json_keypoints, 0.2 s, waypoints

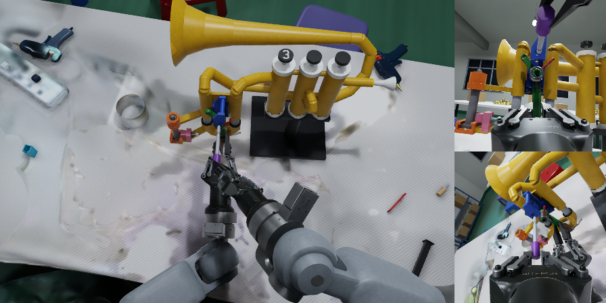R 399 142 296, 63 60 -49, 11 -70 -71, 15. L 515 160 203, 95 17 27, 15 -98 9, 16. Camera 95 58 1046, 41 9 -91, 21 -98 0
{"right": {"points": [323.1, 69.8, 354.5, 397.0, 154.0, 308.0, 401.0, 129.2, 283.0]}, "left": {"points": [401.5, 140.2, 170.3, 517.9, 142.9, 204.7, 512.6, 177.9, 201.4]}}

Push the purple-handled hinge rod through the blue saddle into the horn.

{"right": {"points": [322.9, 70.7, 356.5, 397.9, 149.5, 305.0, 400.2, 135.6, 290.9]}, "left": {"points": [401.4, 140.3, 170.1, 516.6, 150.7, 203.7, 513.6, 170.4, 201.9]}}
